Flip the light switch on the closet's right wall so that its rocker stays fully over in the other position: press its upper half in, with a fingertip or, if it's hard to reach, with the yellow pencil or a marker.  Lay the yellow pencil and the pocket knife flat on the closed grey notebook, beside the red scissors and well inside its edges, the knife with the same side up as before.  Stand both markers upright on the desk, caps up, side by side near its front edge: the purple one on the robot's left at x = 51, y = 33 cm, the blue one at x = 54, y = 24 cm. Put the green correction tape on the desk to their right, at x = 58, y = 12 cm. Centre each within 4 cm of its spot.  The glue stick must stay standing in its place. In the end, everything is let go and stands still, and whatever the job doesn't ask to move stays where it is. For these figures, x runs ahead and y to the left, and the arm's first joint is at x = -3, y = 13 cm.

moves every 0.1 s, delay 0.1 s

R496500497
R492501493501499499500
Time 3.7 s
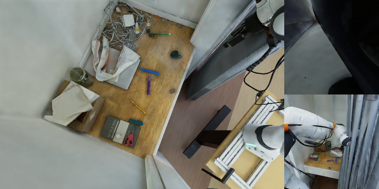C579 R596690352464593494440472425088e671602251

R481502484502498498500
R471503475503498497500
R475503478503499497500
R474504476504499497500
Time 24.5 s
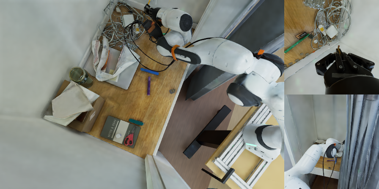C579 R504730420452563561434428522007e605662299

R499510507
R500510506
R501510506
R502510506
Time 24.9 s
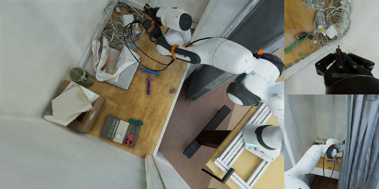C579 R503730420452563561434428522006e605663299

R502510506
R502509506
R503507505
R503505505
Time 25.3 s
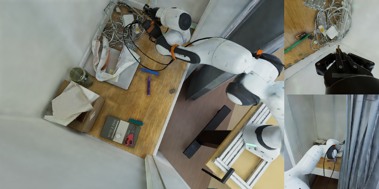C579 R503732420452564560433429522007e605664300

R504502505
R505501504
R505500504
R505500504
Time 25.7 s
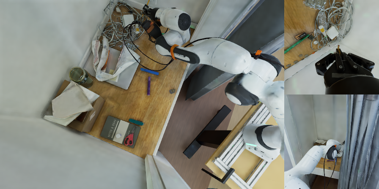C579 R502733420452564560433429521007e605666300

R505500504
R505500504
R506500504
R506500504
R506500504
R504500500
R503500497
R500499484501500499495
R497499472501499498494
R495499457502496497495
R493497443503493496495
R494495437502491495494
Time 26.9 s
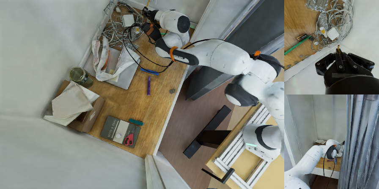C579 R501734417451563560432430519007e604664298

R497493433502490494495
R500493431502489493495
R502493429503488493495
R504494439502490494495
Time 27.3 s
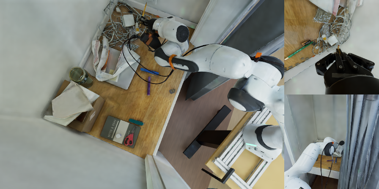C579 R498734404449563558427432509007e602657294

R504495438502489494495
R504495437502488494495
R503495433503487494495
R503495441502489495494
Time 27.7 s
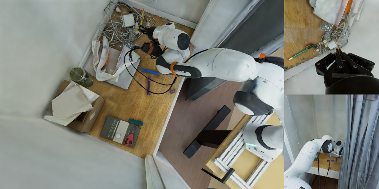C579 R496735390446564554423436498007e603649289

R502495439502489495495
R502496437502488494495
R501496432503486494495
R503495441502489495495
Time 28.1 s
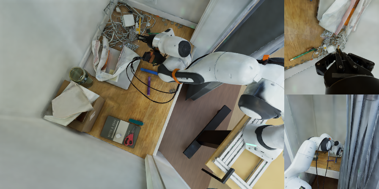C579 R494735378444566550420441488007e604644286

R503496440503488495495
R503496439503487494495
R502497434504485494495
R503496443503488495495
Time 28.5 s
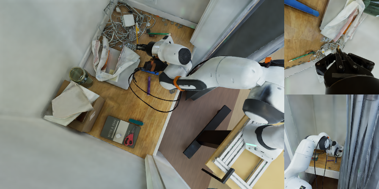C579 R493737366442567546419446477006e604640282

R503496441503487495495
R503496440503486494495
R502497435504484494495
R504496445503487495495
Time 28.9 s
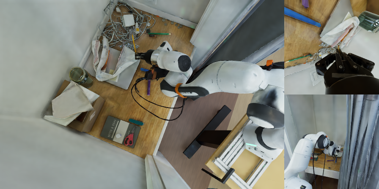C579 R491738354440569541420451466006e605637279

R504497443503487495495
R503497441503486495495
R502498436504484494495
R502499433504482493495
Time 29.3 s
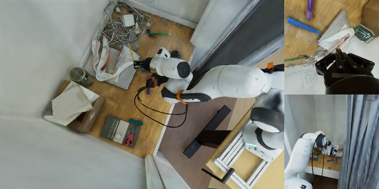C579 R489739342439571536422456454006e605635277

R502500431504481493495
R503500434504482493495
R504501435504481492494
R504502435504481492495
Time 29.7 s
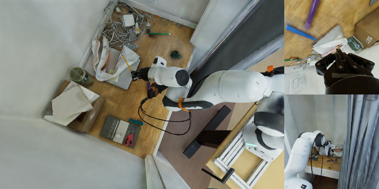C579 R486741329438572529428462441007e605633274

R505502438504482492495
R505502438504481492495
R506503438504481491495
R506503442504482492495
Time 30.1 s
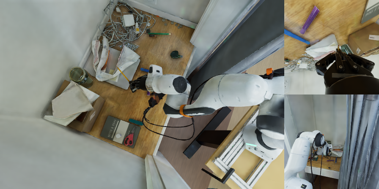C579 R483744313438576521439470426007e605633273

R506503442504481492495
R506504441505480492495
R507504446504482492495
R506505445504482492495
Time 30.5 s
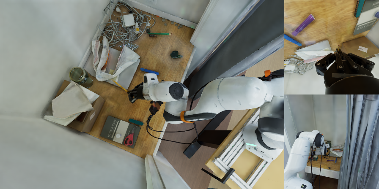C579 R481746302440579514450477417007e605632272

R505506444505480492495
R504505450505482493495
R502506449505481493495
R500509448505480492495
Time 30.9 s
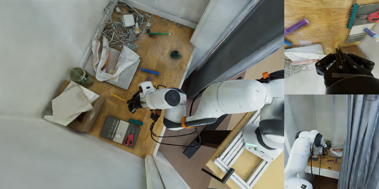C579 R481749289443582508464483408007e604632271

R500509454504482493495
R498512452505481494495
R497515450505480494495
R498515456505482494495
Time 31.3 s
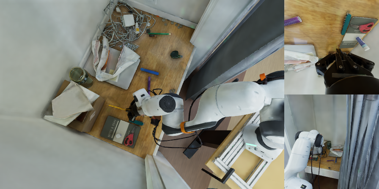C579 R479752277449586502481491402007e603634270

R496517453505481494495
R495519451505480493494
R496516458504483495495
R496519458504483495494
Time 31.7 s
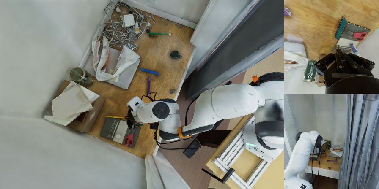C579 R478757267454589497498495400007e600637270

R497521460505483495495
R499518466504487496495
R499519470503489497494
R501520474503491497495
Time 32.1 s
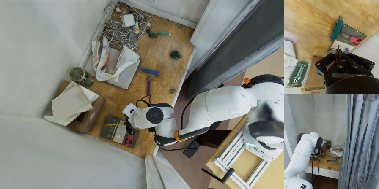C579 R476762260458591494510498400007e597641270

R502518477503492498495
R503518480502494498495
R504516482502496499495
R505514485502497499495
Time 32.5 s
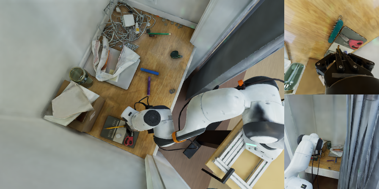C579 R476767258460591493514499401006e595645270

R505511486502497500495
R505510486502497500495
R505509486502498501495
R504508486
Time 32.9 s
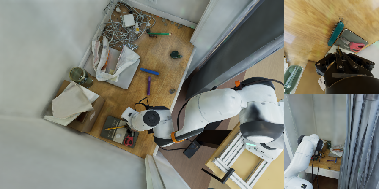C579 R477771258461592493514499401006e594647270

R504506486
R503504485
R503501485
R503501485
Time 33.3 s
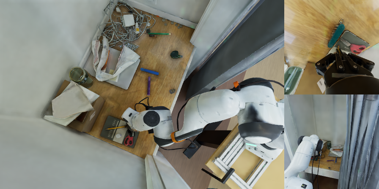C579 R477772258461592493515499401006e594648269

R503501485
R503501486
R504501486
R505501489
R506501494
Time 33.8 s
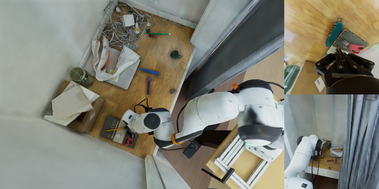C579 R476772255459591494517501401006e593648268

R507501498
R507501500
R507501500
R507501500
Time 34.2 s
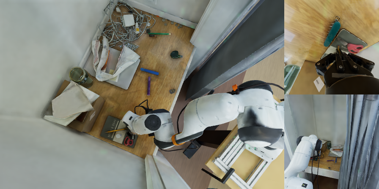C579 R476772254459591494516501401006e593648267

R506501501
R504501502
R503501502
R502501502
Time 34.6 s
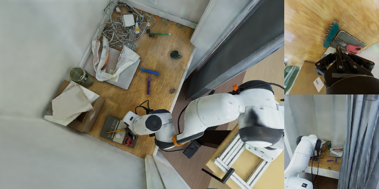C579 R478773254459591494516500401006e593647267

R501501502
R501501503
R501501503
R501500502
R501500502
R501500502
R501500502
R500500502
hold
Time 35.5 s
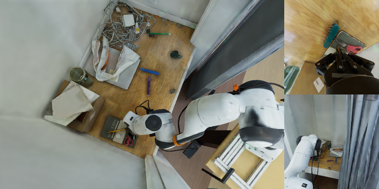C579 R478773254460591494516500401006e593647267

hold
hold
hold
R499500500500499500514
R499500500500499500512
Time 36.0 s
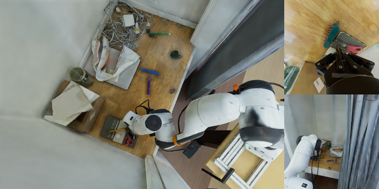C579 R478773254460592494516500401007e593647267

R499500500500499500511
R498499500
R498499500
R498499499
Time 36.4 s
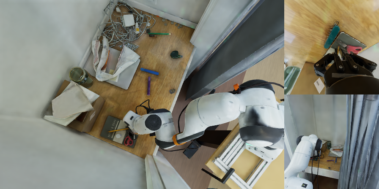C579 R479773255461592494516500401018e594647267

R498499499
R498499499
R497499499
R497499499
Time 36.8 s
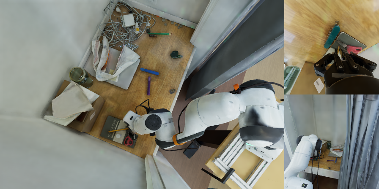C579 R479773255461592494516501401018e594647267

R498499498
R498500498
R497497498
R497494498
R498482499499501500500
R498470500499502499500
R502455504499506497500
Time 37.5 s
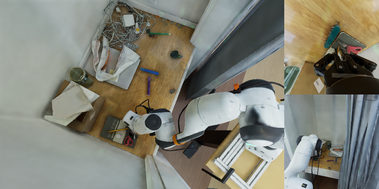C579 R478772255461592493516500401018e595645268

R506444509499510495500
R514444513498516492518
R521449516498521489518
R525464516498523489517
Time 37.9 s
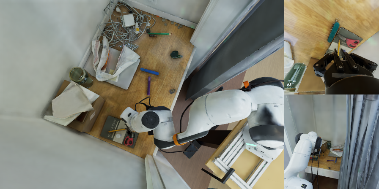C579 R479758259467594497506498400030e598638267

R525477514499522490508
R521487512500520492500
R515493508500515495500
R511496505500513496500
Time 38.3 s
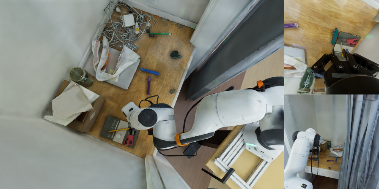C579 R485754264476597501489498401038e602633265

R509497504500513496500
R508497504500513496500
R506496504501513496500
R502494502501510498500
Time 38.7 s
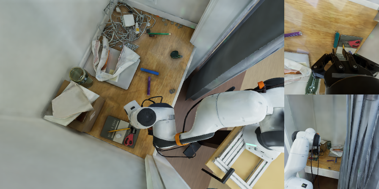C579 R489756266482598503480499402038e602633265

R499494501501509499500
R498495501501509499500
R498494500500508499500
R496493499500507500500
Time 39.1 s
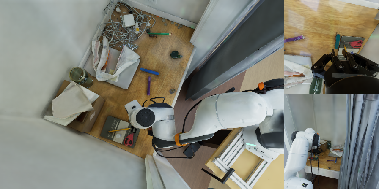C579 R490757267484599504474500403038e601633264

R495493498500505500500
R495493498500505501500
R495493498500504501500
R495493498500504501500
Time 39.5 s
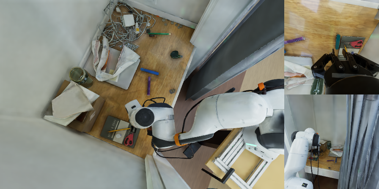C579 R490756267485599504473500404038e601633263

R495494498501503501500
R497495498
R500497499
R501498500
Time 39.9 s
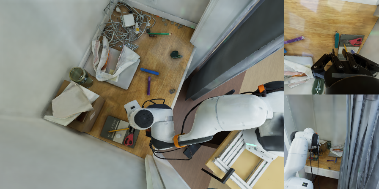C579 R488755266484599505470500405038e601633262

R502499502
R502500502
R502501501
R502501500
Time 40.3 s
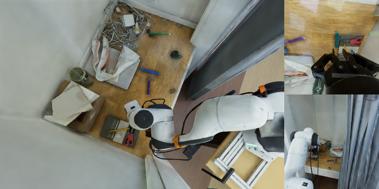C579 R488755267484599506470501405038e601632262

R501501499
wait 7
R499504500
R499508500
R497519500
R495529501
R492538502
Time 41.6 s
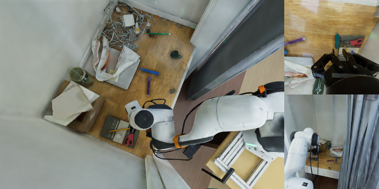C579 R490756266485599506470501405038e601633262

R488543503
R486534504
R484529504
R482525504
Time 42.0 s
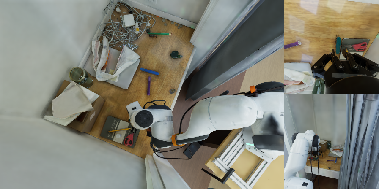C579 R491766266486599504469500405038e598637263

R483521504502499503500
R483520504502499503500
R485516504502499502500
R486513504502499502500
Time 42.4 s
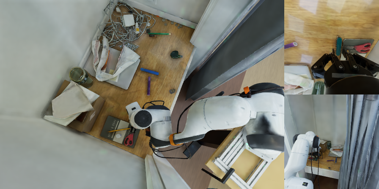C579 R489771266486599504469499405038e596641263

R486510504502499502500
R487508504502499502500
R488507505502499502500
R490506507502499502500
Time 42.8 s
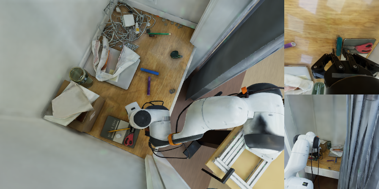C579 R489772266486599504469499405038e595642263

R491506509502499502500
R493506511502499502500
R494506510
R495505510
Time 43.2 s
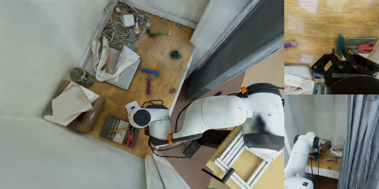C579 R488772268486599504468500405038e595643263

R496505511
R496505510
R496505510
R497505509
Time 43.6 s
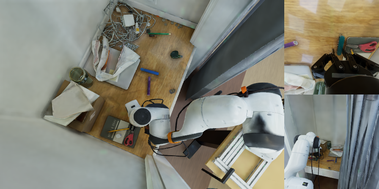C579 R488772270485599505468500405038e595643263

R497505507
R496505506
R496505505
R496505504
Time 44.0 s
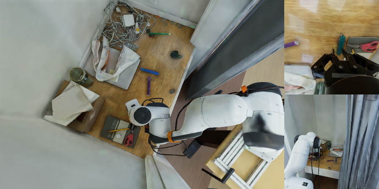C579 R488772271485599505469500405038e595643264

R497504504
R497504503
R498504502
R499504502
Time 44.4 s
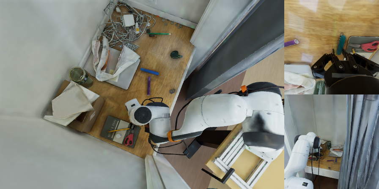C579 R488772271484599505470500405038e595643264

R499504501
R500504501
R500503500
R501503500
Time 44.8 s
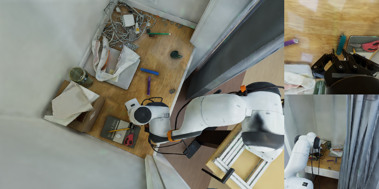C579 R487773272484598505470500405038e594643264

R502502500
R502502500
R502502500
R502502500
R502502500
R502502500
R502502500
R502502500
R500503501
R499503501500502499500
R497505501
R495507502500504499500
